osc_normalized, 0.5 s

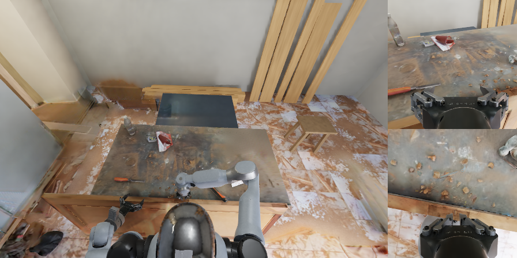R 334 50 59, 0 1 -100, 18 -98 -1, 14. L 307 341 177, 81 -21 -55, -27 -96 -3, 102. Camera -52 -9 1251, 66 0 -75, 3 -100 2

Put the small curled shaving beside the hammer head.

[-0.006, 0.003, -0.066, 0.000, 0.000, 0.000, 0.71, 0.000, 0.000, 0.000, 0.000, 0.000, 0.000, -1.00]
